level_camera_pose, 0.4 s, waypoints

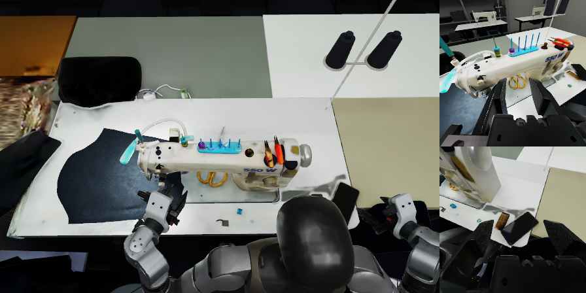R 436 753 185, -32 61 72, 93 5 37, 82. L -109 662 202, 39 35 85, 90 3 -43, 37. Camera 937, 0 90 45, 100 0 0
R609688296468561572593505537082 L473666301539535585590503457037

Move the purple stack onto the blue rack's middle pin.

L485671329512510599599500488027
